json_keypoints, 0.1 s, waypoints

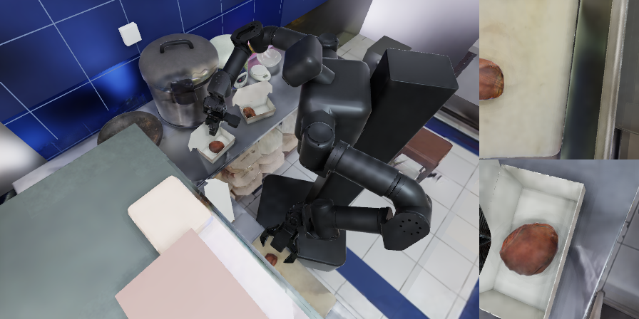R 444 -71 138, 13 -12 -98, 19 98 -9, 0. L 47 464 111, 21 44 -87, 90 -43 1, 95. Camera 121 708 1194, 12 -52 -84, -97 -23 0
{"right": {"points": [428.7, -56.9, 256.5, 442.1, -80.7, 139.2, 445.9, -61.1, 137.4]}, "left": {"points": [21.1, 411.3, 215.8, 98.4, 439.6, 111.3, -5.3, 488.4, 110.7]}}

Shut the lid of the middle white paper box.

{"right": {"points": [432.7, -66.1, 271.4, 446.6, -89.1, 154.1, 451.5, -69.8, 152.5]}, "left": {"points": [20.0, 411.0, 215.7, 97.1, 439.0, 111.1, -6.3, 488.3, 110.7]}}
